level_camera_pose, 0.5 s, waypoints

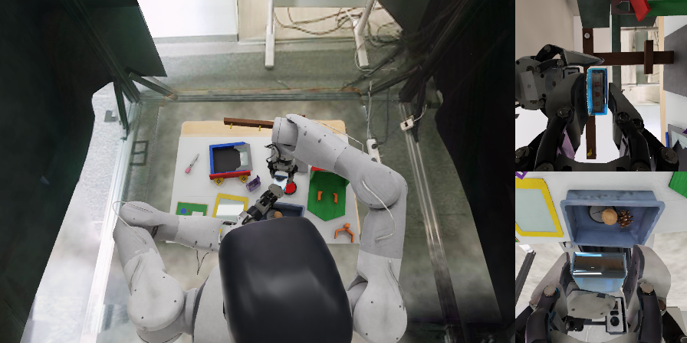R 77 1021 407, -5 98 -21, 99 1 -16, 52. L 69 1022 360, 69 0 72, -1 100 1, 19. Camera 1239, -1 92 39, 100 1 0
R519755352495598479599501484052 L517756340569500572499600501019

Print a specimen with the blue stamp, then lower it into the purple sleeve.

R521755356497598482598500482012 L518756337571500571500600501001
